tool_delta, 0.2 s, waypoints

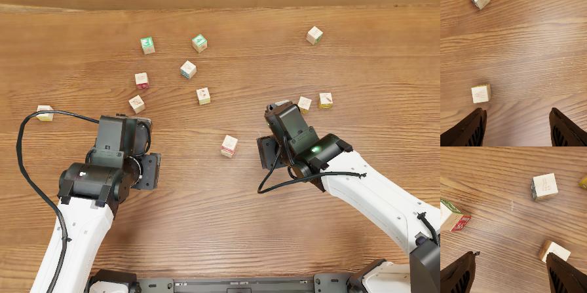R 125 806 279, -16 89 43, 96 4 27, 62. L -161 749 218, 6 91 41, 99 0 -14, 51. Camera 907, 0 95 32, 100 0 0

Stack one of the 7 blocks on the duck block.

R483552502479504545503 L500500500500500500501
